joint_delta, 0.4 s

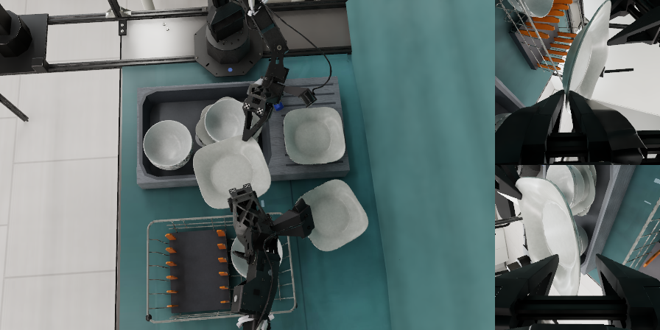R joints -11 -19 25 25 43 51, 15 -65 268, -16 70 -70, 20 -67 -72, 39. L joints 28 -19 39 -74 50 6, 37 85 261, -39 -82 -41, -18 -37 91, 3. Camera 14 -285 1275, 2 29 -96, 100 -6 0

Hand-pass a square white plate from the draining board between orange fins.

R505501503500492504473 L500500500500500500497
